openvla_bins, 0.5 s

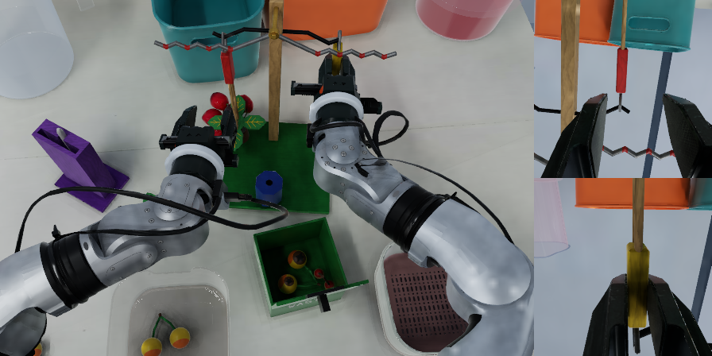R 90 -154 616, 8 -80 60, -100 -5 7, 12. L -69 -81 581, 9 -71 70, -99 -2 11, 39. Camera 682, 0 -45 -89

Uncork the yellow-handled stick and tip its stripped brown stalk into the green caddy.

162 151 124 128 128 128 0 119 137 109 104 139 120 124
